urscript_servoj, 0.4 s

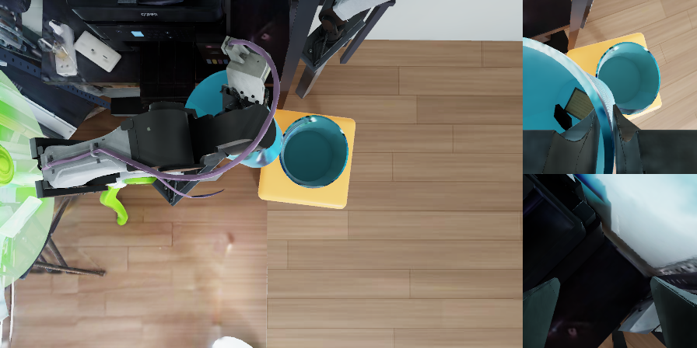R joints 21 59 75 -52 17 11, 271 -253 853, 83 1 -56, 1 -100 1, 87. L joints -125 64 87 -73 -30 -53, -91 77 865, 9 -75 -66, -89 -36 29, 11. Camera -178 173 1404, 1 -2 -100, -69 -72 1
servoj([0.3685, 1.0244, 1.3088, -0.9093, 0.2990, 0.1947]) # right
rq_move(0) # right
servoj([-2.1835, 1.1235, 1.5216, -1.2688, -0.5243, -0.9260]) # left
rq_move(222) # left

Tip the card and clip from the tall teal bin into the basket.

servoj([-2.3046, 1.2438, 1.4503, -1.0018, -0.3266, -0.9286]) # left
rq_move(255) # left
